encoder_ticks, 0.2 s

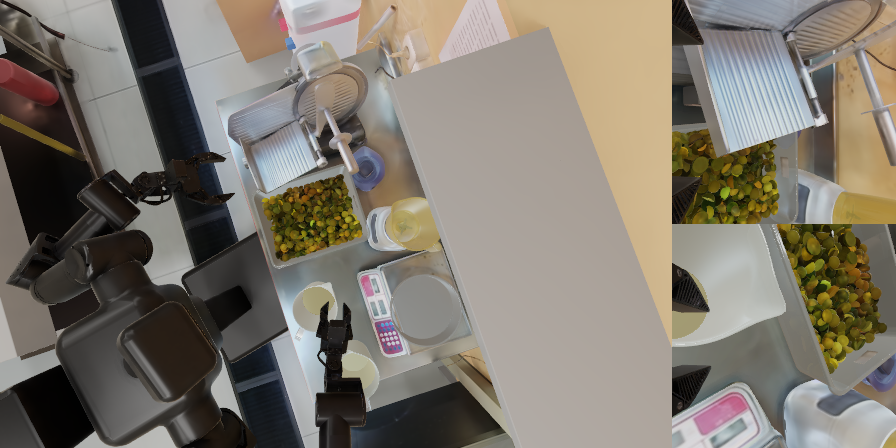R joints 72 -103 -39 -133 -70 24 -4, 330 -169 196, 31 49 -82, 82 -57 -3, 46. L joints 57 7 48 -159 27 44 -33, 262 339 297, 78 -21 -59, -25 -97 0, 103. Camera 438 12 1362, 2 5 -100, 87 -49 0
2867,882,1601,532,1254,2323,2000,46,2698,2124,2597,237,2354,2553,1669,103

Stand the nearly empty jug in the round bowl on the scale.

2868,880,1602,535,1254,2320,2001,3,2698,2124,2597,237,2354,2553,1669,103
